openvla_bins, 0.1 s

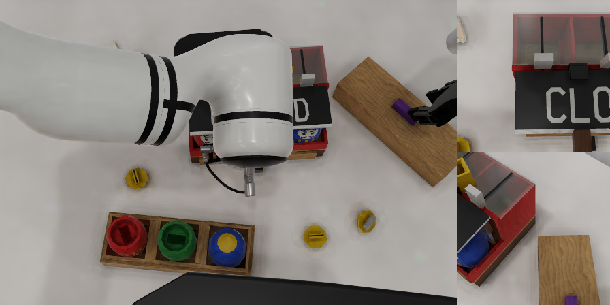R 283 -68 734, -28 5 96, 74 -63 25, 34. L 12 6 693, -2 11 99, 100 -6 3, 16. Camera 764, 0 -36 -93

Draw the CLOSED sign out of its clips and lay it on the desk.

123 131 124 117 132 135 134 128 136 125 128 128 128 0
